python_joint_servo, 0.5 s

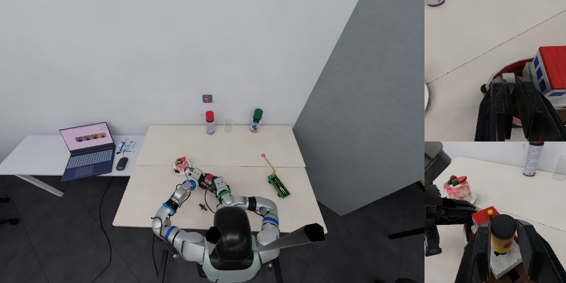R joints -65 -30 61 -21 80 20 -66, 336 57 163, 87 40 -29, 42 -91 2, 25. L joints -49 64 -39 -5 -70 32 -2, 383 126 114, 71 -49 -51, -57 -82 -1, 11. Camera -72 47 1008, 63 2 -78, 0 -100 -3
right.servo_j([-1.130, -0.519, 1.062, -0.374, 1.401, 0.351, -1.159])
right.gripper.move(0.025)
left.servo_j([-0.847, 1.123, -0.682, -0.086, -1.218, 0.556, -0.042])
left.gripper.move(0.011)

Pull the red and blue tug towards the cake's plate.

right.servo_j([-1.113, -0.529, 1.071, -0.368, 1.394, 0.345, -1.135])
right.gripper.move(0.000)
left.gripper.move(0.000)
